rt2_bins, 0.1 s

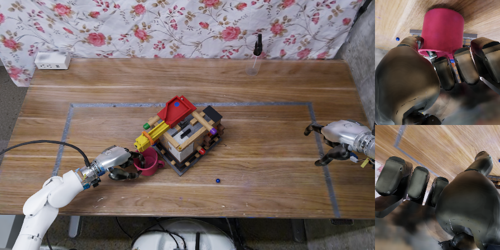R 468 -382 272, -3 26 -96, -99 -11 0, 82, tips -8 -125 242, -10 -225 241, 9 -150 145, 31 -152 139, 49 -153 126. L 466 156 73, -10 -70 -70, 97 -23 10, 5, tips -28 163 220, -28 179 219, -17 159 128, 3 163 122, 21 171 111. Camera 109 -12 1041, 49 1 -87, 2 -100 0

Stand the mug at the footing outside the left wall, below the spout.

0 128 128 128 128 128 128 28 128 128 128 128 128 128 128 128 128 128 128 128 128 128 128 128 128 127 128 128 128 255 128 128 128 128 128 128 128 128 128 128 128 128 128 128 128
